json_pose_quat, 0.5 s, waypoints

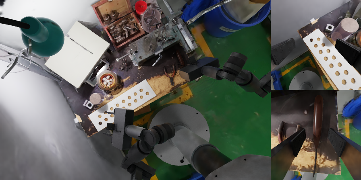R 478 -156 26, 42 10 -90, -6 -99 -14, 48. L 409 339 125, 34 51 -79, 82 -57 -1, 92. Camera 454 157 1025, 3 -1 -100, -49 -87 0
{"right": {"position": [0.478, -0.156, 0.026], "rotation": [0.063, -0.974, 0.043, -0.211], "gripper": 0.048}, "left": {"position": [0.409, 0.339, 0.125], "rotation": [0.157, -0.838, -0.438, -0.286], "gripper": 0.092}}

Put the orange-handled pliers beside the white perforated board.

{"right": {"position": [0.477, -0.158, 0.079], "rotation": [0.063, -0.974, 0.043, -0.212]}}
